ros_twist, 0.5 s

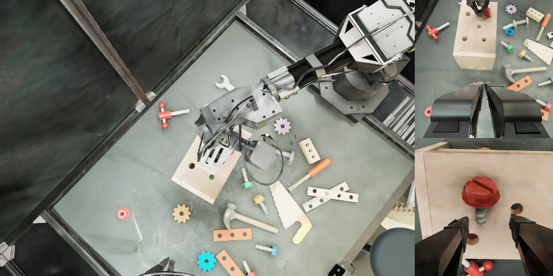R 154 -33 170, -13 -4 -99, -27 96 0, 34. L 75 210 306, 18 -65 -74, -96 -27 1, 0. Camera 115 62 807, 12 -13 -98, -74 -67 0

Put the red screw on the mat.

right_twist: {linear: {x: 0.001, y: 0.000, z: 0.000}, angular: {x: 0.00, y: 0.00, z: 0.00}}
right_gripper: {position: 0.034}
left_twist: {linear: {x: 0.000, y: 0.000, z: 0.000}, angular: {x: 0.00, y: 0.00, z: 0.00}}
left_gripper: {position: 0.000}
